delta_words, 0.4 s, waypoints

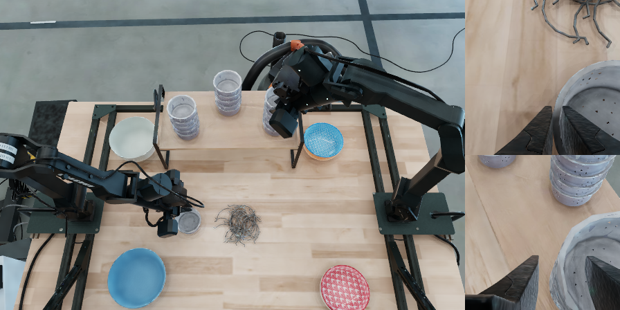R 97 723 488, -56 78 29, 45 -1 89, 27. L -148 980 307, 65 76 2, 3 0 -100, 6. Camera 1022, -2 90 44, 100 2 0

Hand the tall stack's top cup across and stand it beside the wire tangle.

R left 3 down 8 away 2 tipaway 0 open 1 L down 4 tipaway 0 close 6
